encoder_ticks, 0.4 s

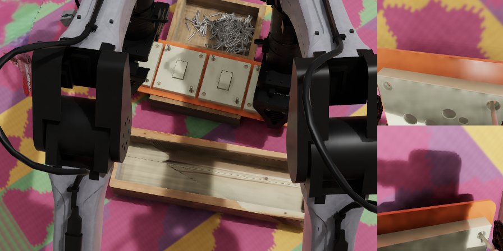R joints 3 128 101 -79 -1 105, 357 -127 33, -29 1 -96, -93 23 29, 93. L joints -9 140 123 -86 0 -86, 414 88 36, -23 4 -97, 95 -23 -23, 93. Camera -6 0 922, 34 1 -94, 0 -100 -1
2077,3509,3196,1147,2037,3248,93,1947,3644,3443,1074,2050,1074,93

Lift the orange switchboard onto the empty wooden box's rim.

2077,3509,3195,1147,2037,3247,94,1949,3642,3441,1067,2053,1076,94
